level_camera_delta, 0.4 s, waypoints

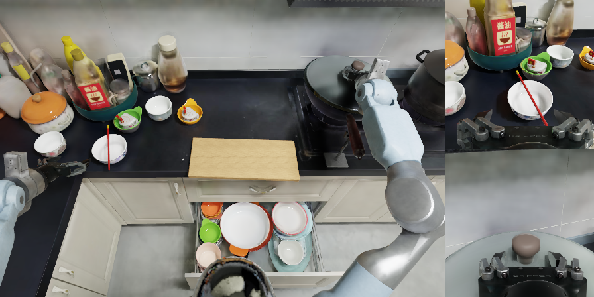R 512 662 837, 22 40 89, 96 4 -26, 70. L -474 724 474, 7 61 79, 100 0 -9, 99. Camera 891, 0 82 58, 100 0 0

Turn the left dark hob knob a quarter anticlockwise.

R490479461500500500501 L500500500500500500501
